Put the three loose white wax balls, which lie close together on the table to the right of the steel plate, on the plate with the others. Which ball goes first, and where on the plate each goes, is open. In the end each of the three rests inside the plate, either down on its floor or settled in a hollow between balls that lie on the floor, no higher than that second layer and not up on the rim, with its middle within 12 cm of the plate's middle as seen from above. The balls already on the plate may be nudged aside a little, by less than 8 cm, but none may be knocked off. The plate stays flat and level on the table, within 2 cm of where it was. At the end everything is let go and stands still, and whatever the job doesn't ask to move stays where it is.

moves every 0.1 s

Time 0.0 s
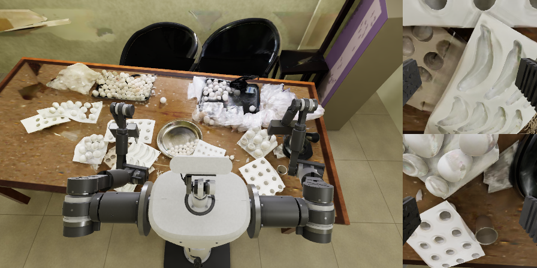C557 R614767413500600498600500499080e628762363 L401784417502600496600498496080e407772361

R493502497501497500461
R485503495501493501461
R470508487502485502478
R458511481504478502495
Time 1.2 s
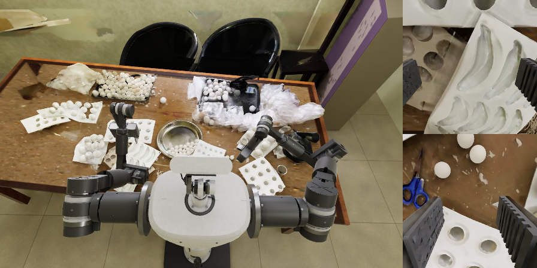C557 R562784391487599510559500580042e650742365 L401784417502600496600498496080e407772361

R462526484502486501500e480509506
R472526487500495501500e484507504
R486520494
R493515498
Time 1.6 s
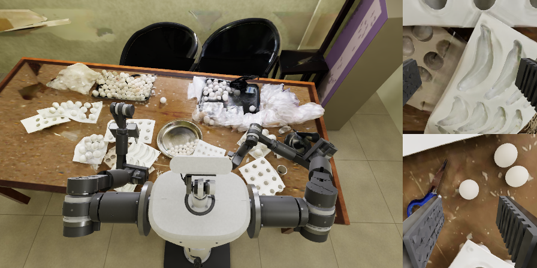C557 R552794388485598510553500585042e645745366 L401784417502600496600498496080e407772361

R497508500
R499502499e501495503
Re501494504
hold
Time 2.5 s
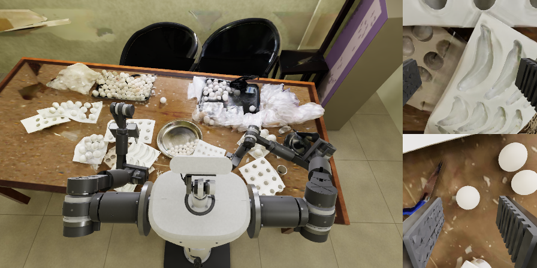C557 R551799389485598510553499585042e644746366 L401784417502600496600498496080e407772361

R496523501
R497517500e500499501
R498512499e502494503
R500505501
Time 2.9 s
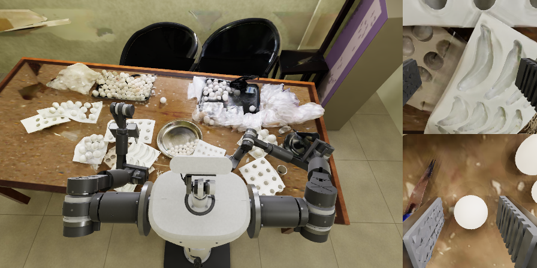C557 R550806389485598509552500585042e644747365 L401784417502600496600498496080e407772361

R500502500
R500500500500500500460
R500500500500500500460
R500500500500500500474e502492505
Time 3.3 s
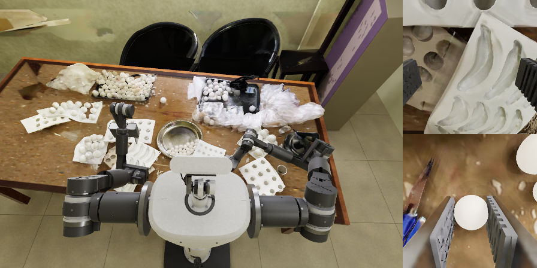C557 R550806389485598509552500585024e644747365 L401784417502600496600498496080e407772361

R500500500500500500477e502492505
R501500501500500500477
R500500500500500500477
hold
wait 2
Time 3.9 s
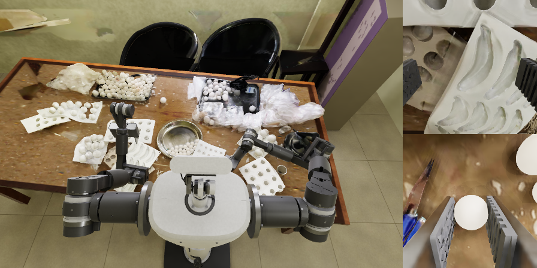C557 R550806389485598509552500585024e645745366 L401784417502600496600498496080e407772361

hold
hold
R500491500
R500481500
R495463504
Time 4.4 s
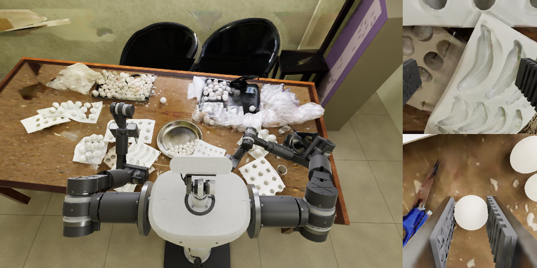C557 R550801388486599509553500585024e644743368 L401784417502600496600498496080e407772361

R491448508501500501490
R473455525503500504490
R459468538504500505490e469483522
R451483542503499506490e462491519
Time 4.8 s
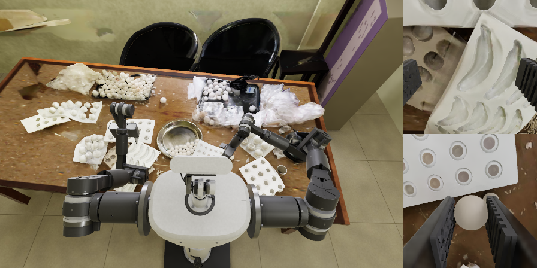C557 R539786400481597512553500585024e635736377 L401784417502600496600498496080e407772361

R449493544504499506490
R448499543503500505490
R447499542503500505490
R447498542503500506490
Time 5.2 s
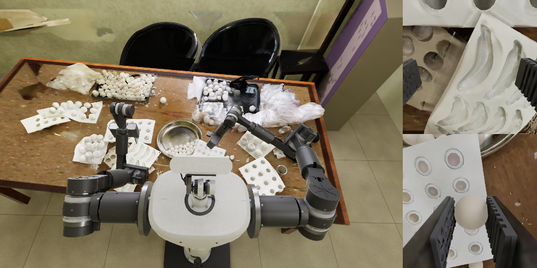C557 R518785419473595517552500585024e617736381 L401784417502600496600498496080e407772361

R448498542502500506490
R448499542502500505490e448501502
R447499542503500505490e445500500
R448506537502500505490
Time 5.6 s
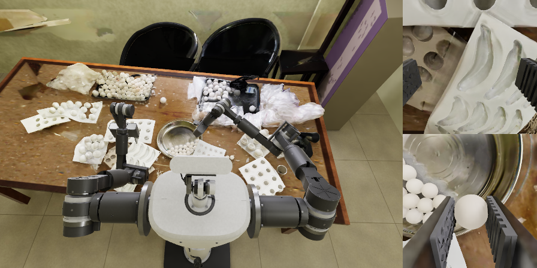C557 R498786439466592522552499585024e597735383 L401784417502600496600498496080e407772361

R451513535501500504490
R465525524
R478535513
R490536505
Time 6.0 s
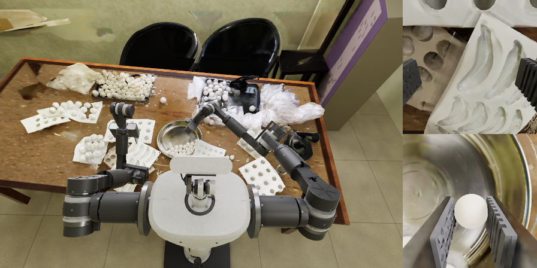C557 R486797449464590523552499585024e582734382 L401784417502600496600498496080e407772361

R496532498
R499522498
R500515499
R499507499
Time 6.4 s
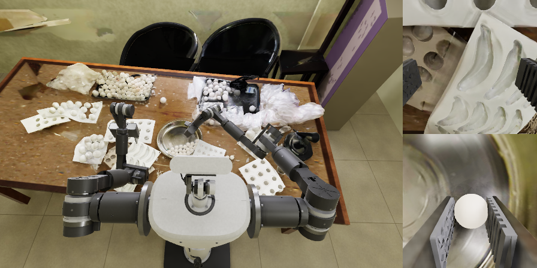C557 R485805449464590522552500585024e580737380 L401784417502600496600498496080e407772361

R500502499
hold
hold
R500500500500500500519
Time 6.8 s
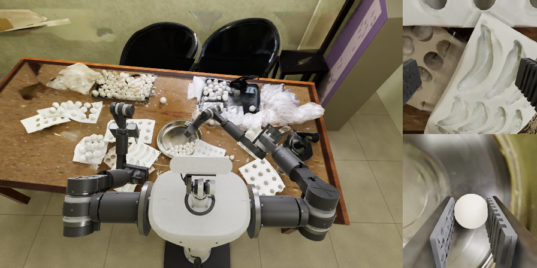C557 R485805449464590522552500585026e580737380 L401784417502600496600498496080e407772361

R500500500500500500519
R500491500500500500512
R500483500
R504466497
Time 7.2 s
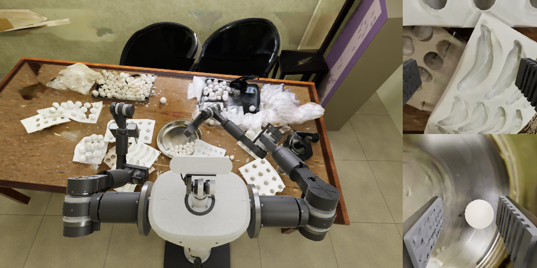C557 R485800448464591522552501585042e582736380 L401784417502600496600498496080e407772361

R509451496500499499500
R528458488500494497500
R543469478500490495500
R555485476500489494500
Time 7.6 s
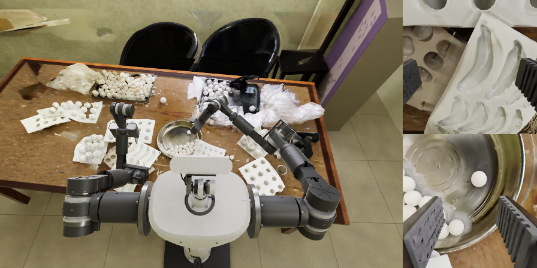C557 R497785440466593517543499590042e594733384 L401784417502600496600498496080e407772361

R558497473499488494500
R560502471499488494500e550513495
R559502470499489494500e548513492
R558502470498489494500
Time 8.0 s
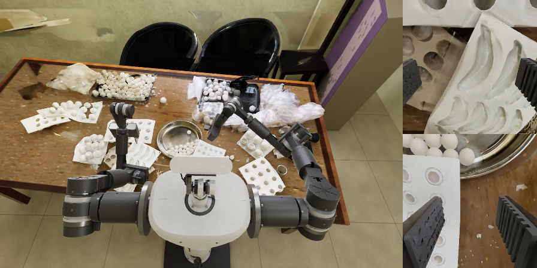C557 R521784426472596509526498597042e615736382 L401784417502600496600498496080e407772361

R559502470499488494500
R559502471499488494500
R559502470499489493500
R557506471499491494500
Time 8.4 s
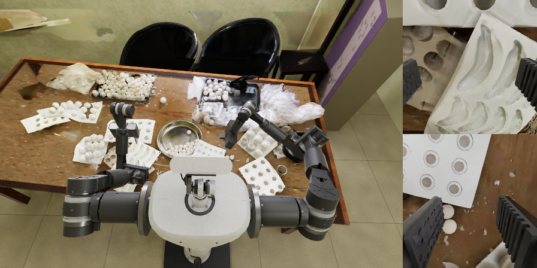C557 R543784413480598503508499600042e634736377 L401784417502600496600498496080e407772361

R555510471499493496500e545507479
R539520478499497497500e533513478
R523528485
R509524492
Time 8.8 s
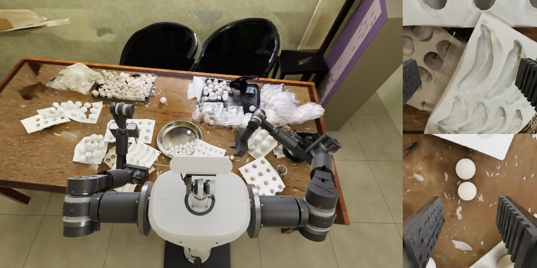C557 R557792404483598501503500600042e646739370 L401784417502600496600498496080e407772361

R503518497
R499509499
R499503499
hold
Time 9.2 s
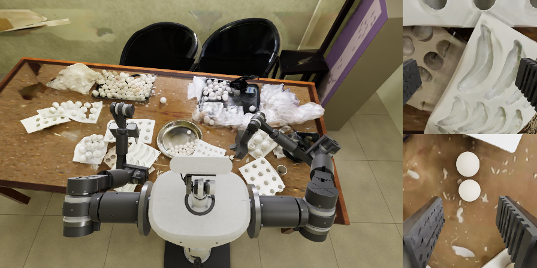C557 R557796404483599501503500600042e646741369 L401784417502600496600498496080e407772361

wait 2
R499509499
R498517499
R497521498
R496522499
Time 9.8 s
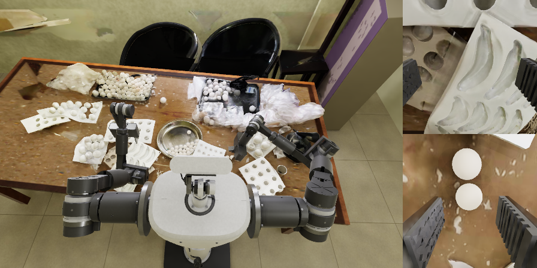C557 R556802404483599501503500600042e645743367 L401784417502600496600498496080e407772361

R497517499
R498511498
R498506499
R499503499
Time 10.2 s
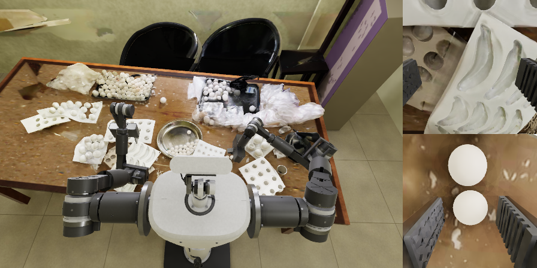C557 R555806403483599501503500600042e644746366 L401784417502600496600498496080e407772361

R500500500500500501460
R500500500500500500460
R501500500500500500474
R500500500500499500476
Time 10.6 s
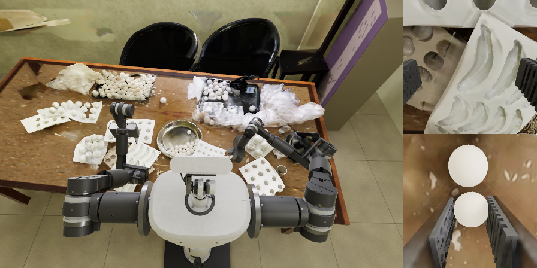C557 R555807403483598501503500600024e645746366 L401784417502600496600498496080e407772361

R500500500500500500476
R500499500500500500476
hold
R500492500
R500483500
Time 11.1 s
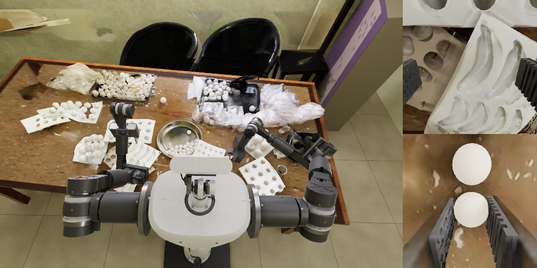C557 R555805403483599500503501600024e644745367 L401784417502600496600498496080e407772361

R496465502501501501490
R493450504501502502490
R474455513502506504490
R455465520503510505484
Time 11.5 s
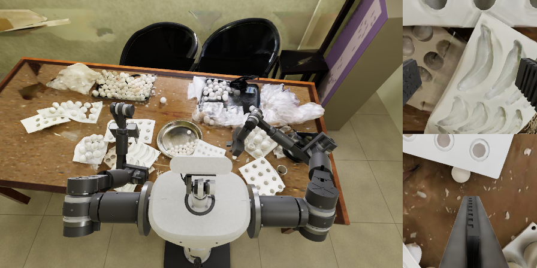C557 R548788406480598503510499599000e640740372 L401784417502600496600498496080e407772361

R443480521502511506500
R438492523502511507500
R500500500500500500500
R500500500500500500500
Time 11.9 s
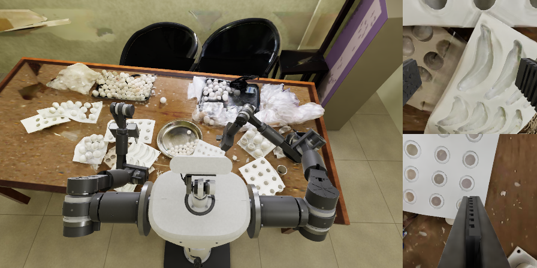C557 R536785412475597507520498598000e629740377 L401784417502600496600498496080e407772361

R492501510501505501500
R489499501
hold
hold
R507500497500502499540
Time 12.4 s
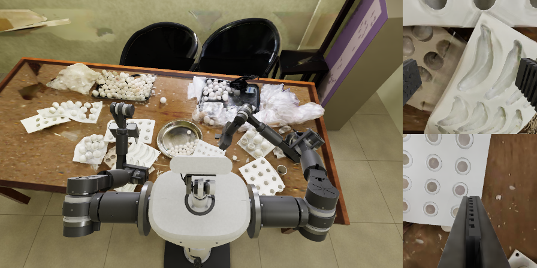C557 R534785414475596509523497597006e629741376 L401784417502600496600498496080e407772361

R514500494499504499540
R529502488498509498529
R542503483498514496508
R548508481498515495500
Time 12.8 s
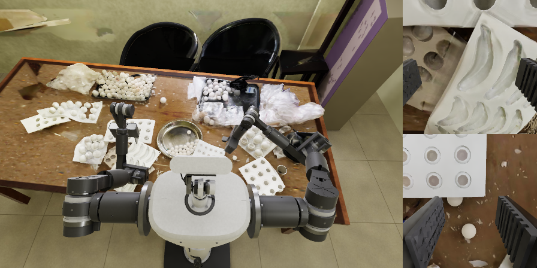C557 R547786408480598509538499592041e637741373 L401784417502600496600498496080e407772361

R549512481497516496500
R539519485498512497500
R527524490499507497500
R513521495499504499500
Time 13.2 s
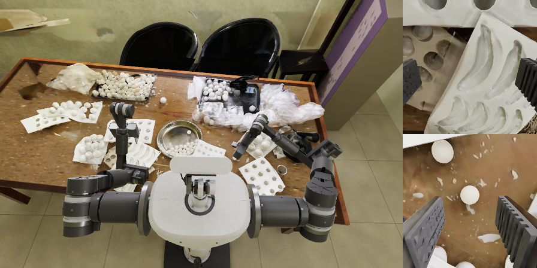C557 R560793402485598510552500586041e648744366 L401784417502600496600498496080e407772361

R503516498
R500508499
R500502499e501496502
Re501495502
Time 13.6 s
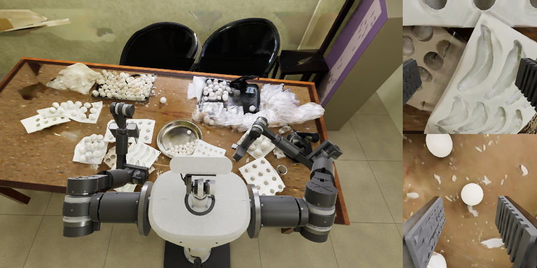C557 R560796401485598509552500585041e649745364 L401784417502600496600498496080e407772361

hold
hold
hold
R500509501
R499516502
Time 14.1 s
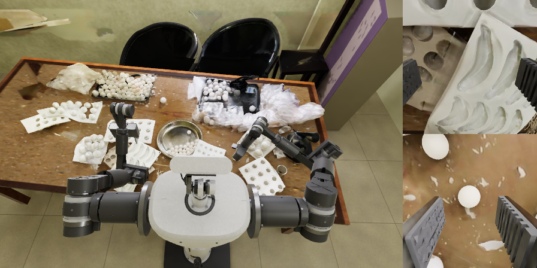C557 R560798402485598510553500585041e649745364 L401784417502600496600498496080e407772361

R498520501
R497521501
R498517500
R498511499
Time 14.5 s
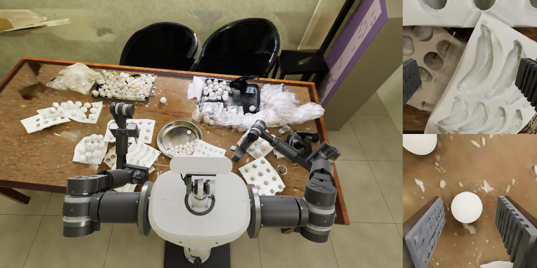C557 R559805403485598510553500585041e648748363 L401784417502600496600498496080e407772361

R499505499e501495503
R499503499e502493504
R501500501500499499460
R501499501500500499460
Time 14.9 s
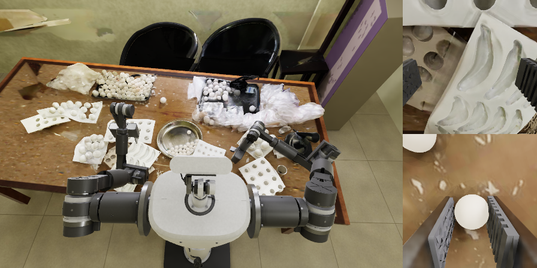C557 R559807403485598509552500585024e648747363 L401784417502600496600498496080e407772361

R500500501500500500475
R500500500500500500476
R500500499500500500476
R499500500500500500476
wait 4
R500491500
R500482500
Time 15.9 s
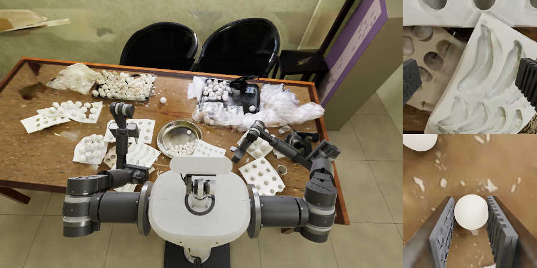C557 R559805402486599509552500585024e648745364 L401784417502600496600498496080e407772361

R495464502
R491449505501500501490
R469455514503499504490
R451467521504499506490
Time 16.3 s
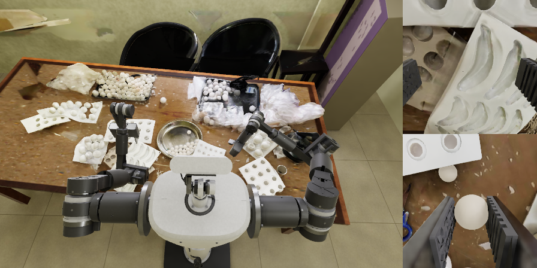C557 R551788406483598510552500585024e642740371 L401784417502600496600498496080e407772361

R440483522503500506490
R437494523503500506490
R435498521503499506490
R435498521503499505490
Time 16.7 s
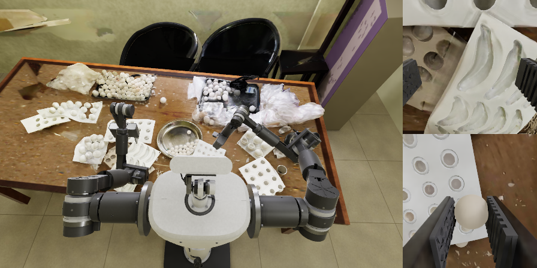C557 R526785417475596515553500585024e622741378 L401784417502600496600498496080e407772361

R435498520503499505490
R435498520503500506490e445506502
R436499520503500506490e444505499
R435499519502499506490
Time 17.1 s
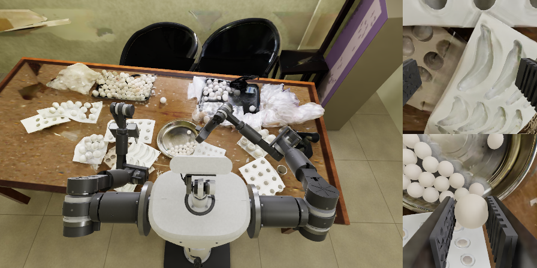C557 R504785426469593520553499585024e603742380 L401784417502600496600498496080e407772361

R439507518501499504490
R443514517501500503490
R460527510
R476537504
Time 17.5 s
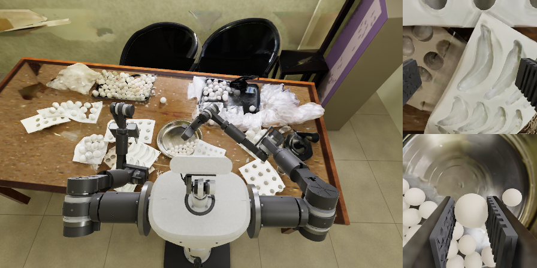C557 R482793435464590523552500585024e583741378 L401784417502600496600498496080e407772361

R490536500
R496530498
R500522499
R500515498
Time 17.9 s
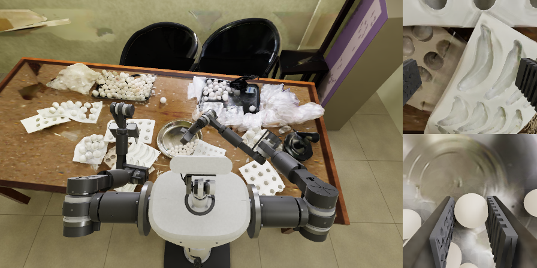C557 R480804435464591522553500585024e580744376 L401784417502600496600498496080e407772361

R500507499
R500502500
hold
hold
hold
